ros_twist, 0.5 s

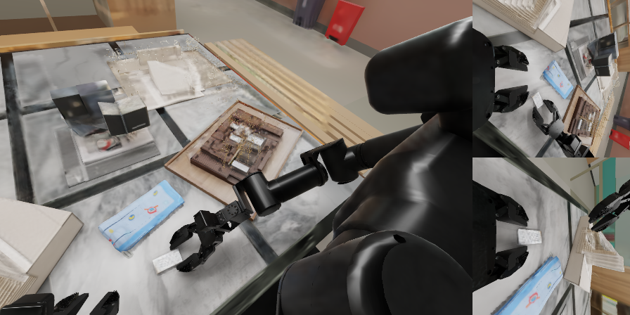R 262 309 14, 11 83 -54, 99 -13 0, 55. L 244 490 152, 57 -35 -74, -53 -85 0, 39. Camera 59 337 732, 46 -46 -75, -58 -80 13

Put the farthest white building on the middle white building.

right_twist: {linear: {x: -0.007, y: -0.041, z: 0.138}, angular: {x: -0.01, y: 0.01, z: 0.00}}
right_gripper: {position: 0.066}
left_twist: {linear: {x: 0.000, y: 0.000, z: 0.000}, angular: {x: 0.00, y: 0.00, z: 0.00}}
left_gripper: {position: 0.040}
